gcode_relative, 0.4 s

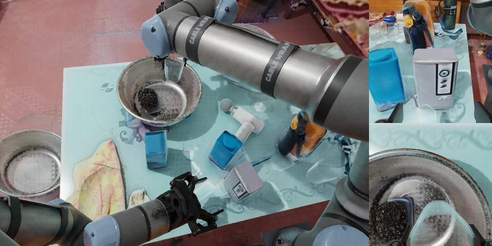R 625 -130 159, 0 0 -100, 3 -100 0, 70. L 193 -161 119, 21 -88 -42, -97 -23 0, 88. Camera 78 4 751, 47 -18 -86, -20 -97 9

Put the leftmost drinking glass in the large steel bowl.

T1 G91 G1 X0.2 Y-0.8 Z-40.9 A0.0 B0.0 C0.1 S29.8
